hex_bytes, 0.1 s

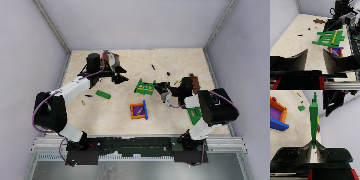R 101 735 432, -97 7 23, 5 -86 51, 14. L -74 662 469, 95 23 23, 24 -3 -97, 58. Camera 862, -2 88 48, 100 3 0

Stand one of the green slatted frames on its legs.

7EA80D7F27B1792882FFF8047F97F98097FA80C56F
